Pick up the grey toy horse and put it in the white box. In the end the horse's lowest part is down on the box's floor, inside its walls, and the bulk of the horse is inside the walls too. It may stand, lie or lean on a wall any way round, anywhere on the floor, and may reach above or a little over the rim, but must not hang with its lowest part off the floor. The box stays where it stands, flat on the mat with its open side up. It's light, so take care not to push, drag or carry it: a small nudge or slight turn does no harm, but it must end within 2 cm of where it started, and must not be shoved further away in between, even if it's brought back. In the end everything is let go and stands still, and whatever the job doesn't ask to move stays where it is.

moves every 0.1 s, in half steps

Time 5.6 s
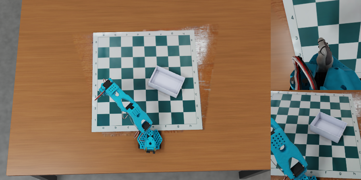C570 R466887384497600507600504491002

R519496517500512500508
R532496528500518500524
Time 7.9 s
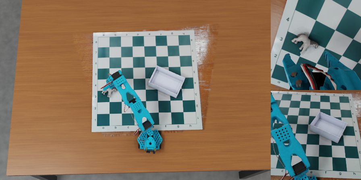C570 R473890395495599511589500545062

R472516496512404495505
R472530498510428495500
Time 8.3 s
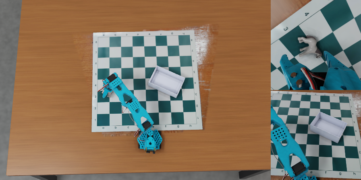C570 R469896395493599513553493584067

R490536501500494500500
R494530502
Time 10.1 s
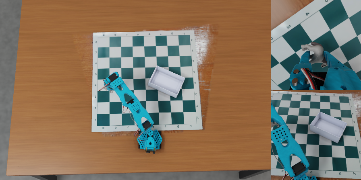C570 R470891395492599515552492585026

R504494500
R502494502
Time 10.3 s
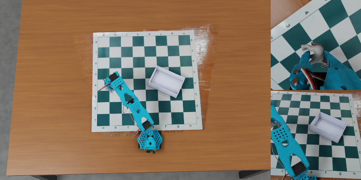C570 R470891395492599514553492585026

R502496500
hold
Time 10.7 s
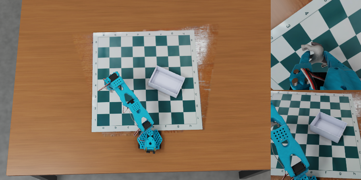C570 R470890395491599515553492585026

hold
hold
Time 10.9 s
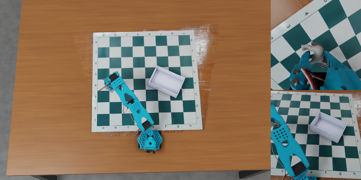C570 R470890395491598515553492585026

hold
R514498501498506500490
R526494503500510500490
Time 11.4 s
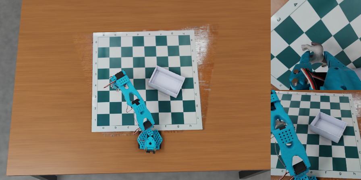C570 R481888396494599514564493576026

R621482517498562504490
R619488515498564504490
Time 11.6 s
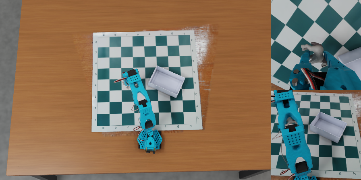C570 R491886398495599514576494565026

R623492517498568504490
R623494517500570504490
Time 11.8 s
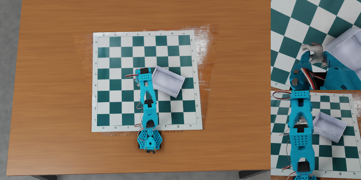C570 R507885401498599515593496538026

R623502515498566504490
R621508517498564504490
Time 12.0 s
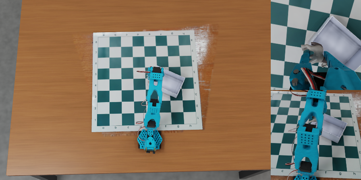C570 R518885402500599516598497520026

R599522516500550504490
R575532512502536502490
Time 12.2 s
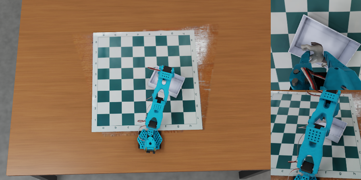C570 R529887403501599515600499501026

R538546508500520502490
R512554503500510500490
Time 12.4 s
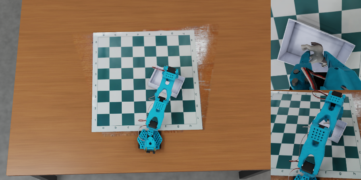C570 R535893404502599515600499493026

R498552498
R496546498
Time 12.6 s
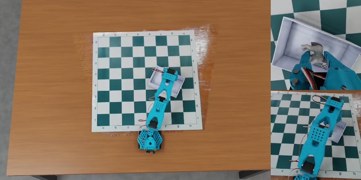C570 R534897404502599514600499492026

R498534500
R498530496
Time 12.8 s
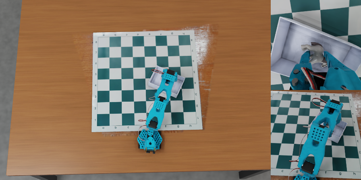C570 R534900405502599515600499492026

R498518498
R498508498
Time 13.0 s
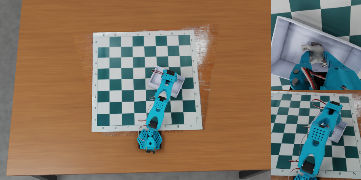C570 R534902404502599515600499492026

R498504498
R500504498
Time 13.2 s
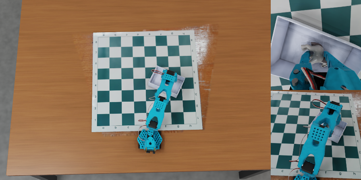C570 R534902404502599515600499492026

hold
R500504498
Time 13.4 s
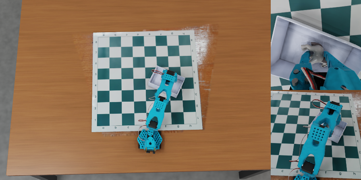C570 R534902404502599515600499492026

hold
hold
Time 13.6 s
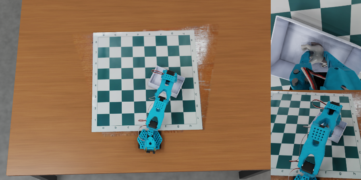C570 R534902404502599514600499491026

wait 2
R500500500500500500514
R504500500502502500510
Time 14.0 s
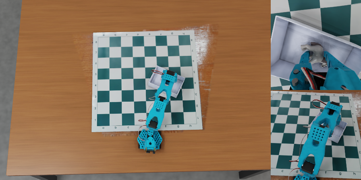C570 R534902404502599514600499491031

R504500500500502500516
R504498500500502500509
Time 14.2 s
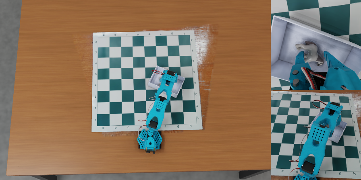C570 R535902404502599515600499490037

R502482498500502500506
R502466498
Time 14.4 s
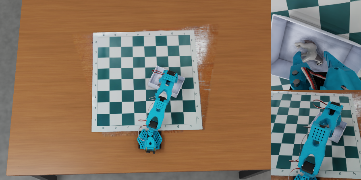C570 R535901403501599513599500490043

R502438496
R500416494
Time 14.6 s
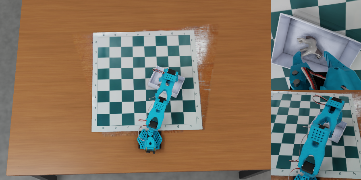C570 R535897403501599512599500490043

R484422501506492498500
R467438508506484496500
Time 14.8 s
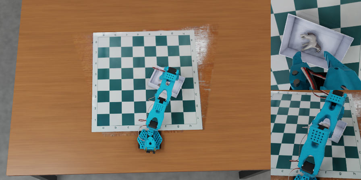C570 R534887402502599514600500491043

R424456526510466495519
R390470540516450495519
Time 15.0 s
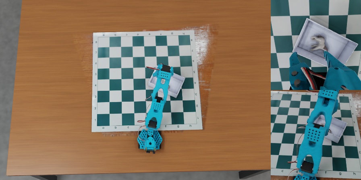C570 R525882405501598519600498505055

R408486529512460497518
R443494521510474499508
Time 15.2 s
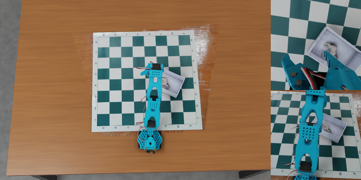C570 R517881407500598522599496516064

R471498510506486498500
R486500503502494500500
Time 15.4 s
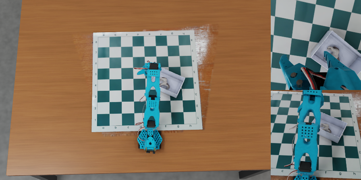C570 R514881409499597524598496520067

R494500500
R494498500
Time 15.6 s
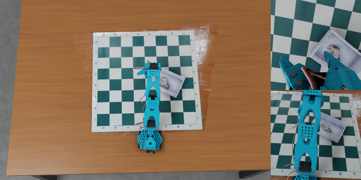C570 R514882408499597523598496521067

R494498502
R494498500
R496498500
R496498500
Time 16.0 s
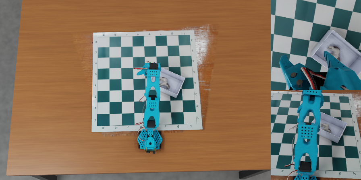C570 R514882408499597523598496521067

hold
hold
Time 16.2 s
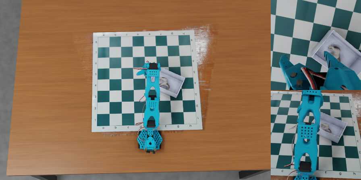C570 R514881408499597523598496521067

hold
hold
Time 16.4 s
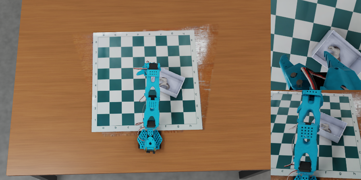C570 R514881408499597523598496521067

hold
hold
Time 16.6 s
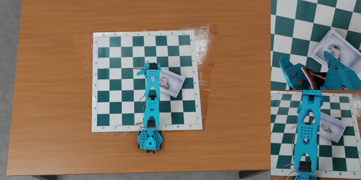C570 R514881408499597523598496521067

hold
hold
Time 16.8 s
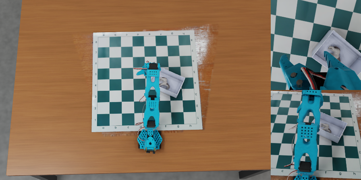C570 R514881408499597523598496521067

hold
hold
